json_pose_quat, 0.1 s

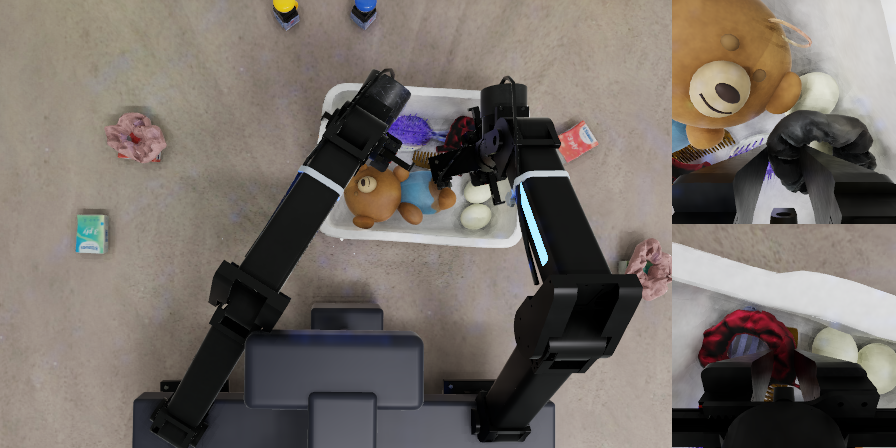R 446 -261 36, 6 -10 -99, -97 -24 -3, 20. L 467 -60 62, 13 -20 -97, 55 83 -10, 27. Camera 304 16 853, 2 -1 -100, 1 -100 2
{"right": {"position": [0.446, -0.261, 0.036], "rotation": [0.021, 0.786, -0.615, 0.052], "gripper": 0.020}, "left": {"position": [0.467, -0.060, 0.062], "rotation": [0.092, 0.281, 0.952, -0.080], "gripper": 0.027}}

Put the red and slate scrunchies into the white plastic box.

{"right": {"position": [0.446, -0.260, 0.034], "rotation": [0.017, 0.784, -0.619, 0.051], "gripper": 0.000}, "left": {"position": [0.467, -0.062, 0.063], "rotation": [0.094, 0.285, 0.950, -0.084], "gripper": 0.000}}
